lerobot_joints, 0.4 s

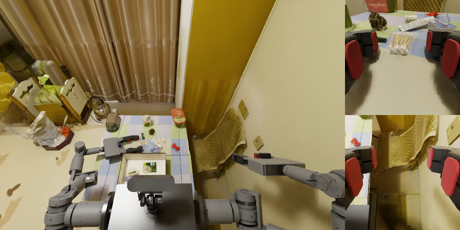R joints 124 47 98 90 -42 93 6, 263 -499 905, 58 1 -81, 0 -100 -1, 106. L joints -122 -78 81 -46 -81 82 98, 596 196 498, 34 -90 -26, -94 -35 -3, 106. Camera -122 -49 1695, 66 -4 -75, -2 -100 3
{"right_j1.pos": 123.8, "right_j2.pos": 47.0, "right_j3.pos": 98.3, "right_j4.pos": 90.1, "right_j5.pos": -42.1, "right_j6.pos": 93.4, "right_j7.pos": 6.1, "right_grip.pos": 100, "left_j1.pos": -122.1, "left_j2.pos": -78.0, "left_j3.pos": 81.0, "left_j4.pos": -46.4, "left_j5.pos": -81.4, "left_j6.pos": 81.7, "left_j7.pos": 97.5, "left_grip.pos": 100}

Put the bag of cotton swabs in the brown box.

{"right_j1.pos": 123.8, "right_j2.pos": 47.0, "right_j3.pos": 98.3, "right_j4.pos": 90.1, "right_j5.pos": -42.1, "right_j6.pos": 93.4, "right_j7.pos": 6.1, "right_grip.pos": 100, "left_j1.pos": -122.4, "left_j2.pos": -78.3, "left_j3.pos": 81.2, "left_j4.pos": -45.7, "left_j5.pos": -81.3, "left_j6.pos": 81.3, "left_j7.pos": 97.9, "left_grip.pos": 93}
